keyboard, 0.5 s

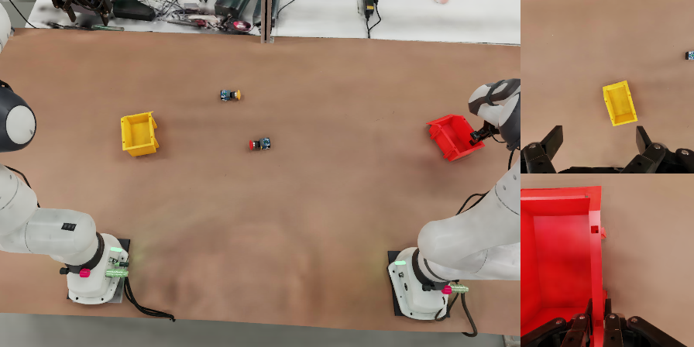R 799 1146 623, 0 100 0, 93 0 38, 15. L -480 749 789, -5 100 -7, 100 5 -8, 87. Camera 1200, 0 92 39, 100 0 0

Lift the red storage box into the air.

R> a7 r24 x14 L> d10 f3 s3
